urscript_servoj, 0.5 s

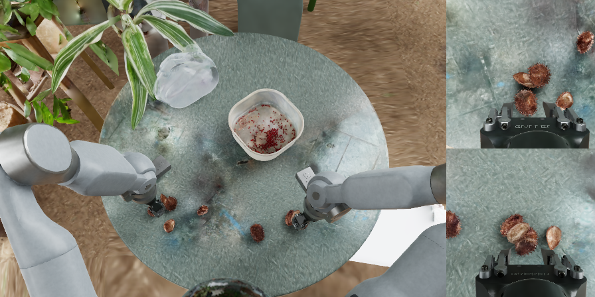R joints -131 -44 54 121 135 -27 33, 298 -250 36, -1 0 -100, 36 -93 0, 50. L joints -50 -74 136 -106 -122 25 0, 384 187 31, -1 0 -100, -77 -63 1, 50. Camera 31 -3 1242, 40 -2 -92, -8 -100 -1
servoj([-2.2899, -0.7745, 0.9373, 2.1191, 2.3605, -0.4780, 0.5694]) # right
rq_move(130) # right
servoj([-0.8807, -1.2879, 2.3710, -1.8475, -2.1346, 0.4403, 0.0056]) # left
rq_move(131) # left

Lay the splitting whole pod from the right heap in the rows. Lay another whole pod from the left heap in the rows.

servoj([-2.3175, -0.8384, 0.9152, 2.0819, 2.3806, -0.4134, 0.5349]) # right
rq_move(129) # right
servoj([-0.8448, -1.2900, 2.3698, -1.8263, -2.1399, 0.4263, -0.0069]) # left
rq_move(130) # left
